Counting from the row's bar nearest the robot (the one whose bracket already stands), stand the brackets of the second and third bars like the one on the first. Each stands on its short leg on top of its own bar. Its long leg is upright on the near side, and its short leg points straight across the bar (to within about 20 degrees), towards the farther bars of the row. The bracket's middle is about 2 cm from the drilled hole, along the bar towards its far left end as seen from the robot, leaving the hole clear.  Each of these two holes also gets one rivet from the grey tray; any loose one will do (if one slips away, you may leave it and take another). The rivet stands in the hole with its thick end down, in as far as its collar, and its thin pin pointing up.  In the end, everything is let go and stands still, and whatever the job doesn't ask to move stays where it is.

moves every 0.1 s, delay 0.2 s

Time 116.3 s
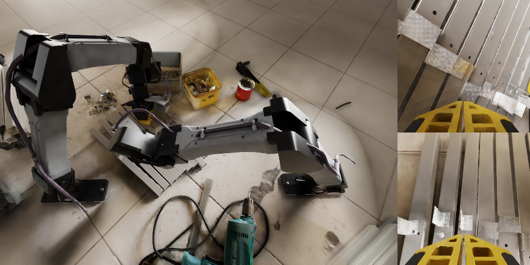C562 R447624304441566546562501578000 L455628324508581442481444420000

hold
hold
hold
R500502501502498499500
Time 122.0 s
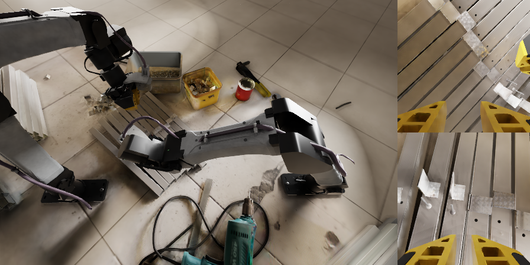C562 R454628301445570546557491582014 L448610333530592477508473404028

R529441494501501510500 L494501499500495501500
R528437494501502512506 L494501499500496501500
R524437493501502512506 L494501499501496501500
R520442494501502512500 L495499500501497501500
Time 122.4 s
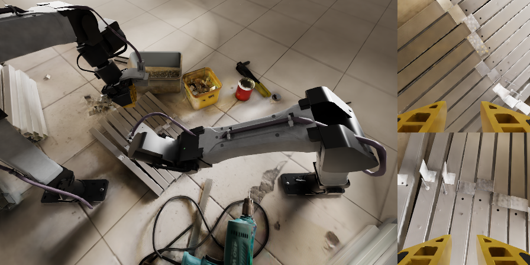C562 R463621299445570546557491582021 L448608333531593479513474404028

R517449495501501511500 L496497501
R516455497501502510500 L497497501
R509460498501502509500 L498499501
R506460497501502509500
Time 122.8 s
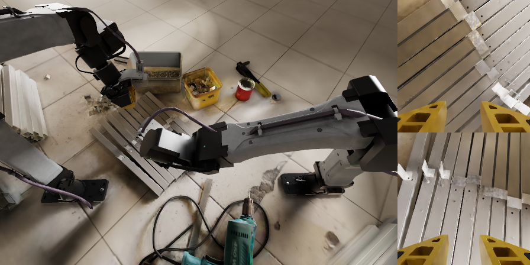C562 R471614298443568546557492582025 L447608333532593480515474405028

R506461498501501509500
R508460498501501510500
R508458498501501510500
R507459498501501510500
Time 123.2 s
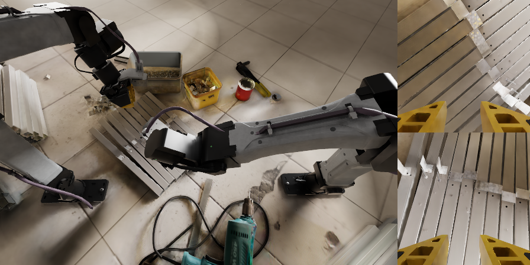C562 R474613297444568546557492582025 L446608333531593481516475404028

R506459497501501510500
R505462497501501509500
R503464498501502509500
R501465499501502510500
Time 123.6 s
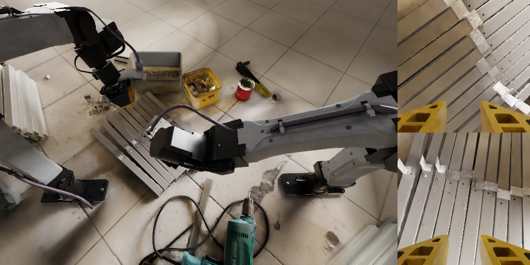C562 R476611297443568546557492582025 L446608333531593481516475404028

R501465499501502510500
R500465499501502510500
R499464499501501510500
R499467500501501509500
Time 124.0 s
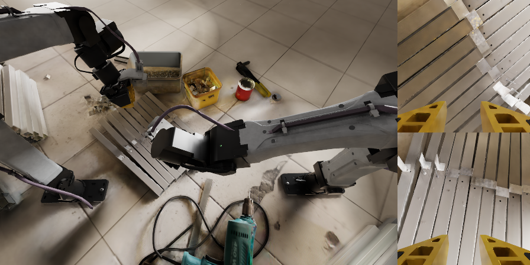C562 R477610296443568546557492582025 L446608333531593481516475404028

R499477501501501507500
R498489501500501503500
R499498500
hold
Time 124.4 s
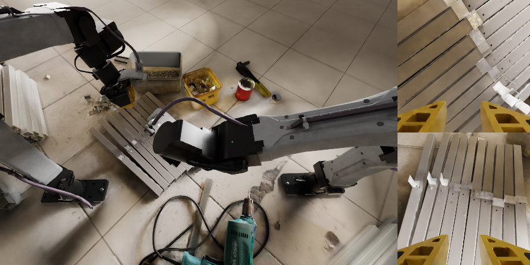C562 R477602296438563548558496581025 L446608333531593481516475404028

hold
hold
hold
R498499500
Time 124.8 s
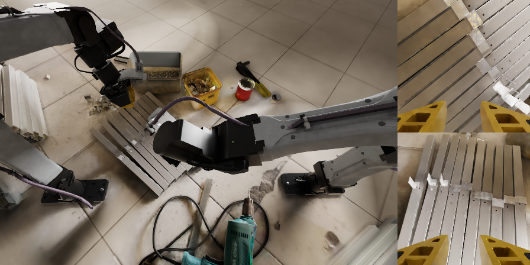C562 R477602296439563548559496581025 L446608333531593481516475404028

R498499500
R498499499
R498500499
hold
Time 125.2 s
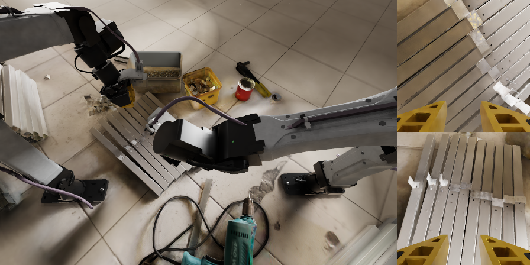C562 R477601296439563548559496581025 L446608333531593481516475404028

hold
R500503500
R500503500
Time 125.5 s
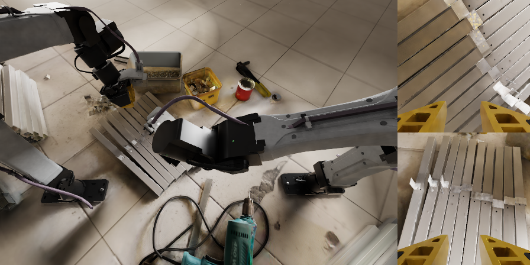C562 R477601296438563548559496581025 L446608333531593481516475404028

done
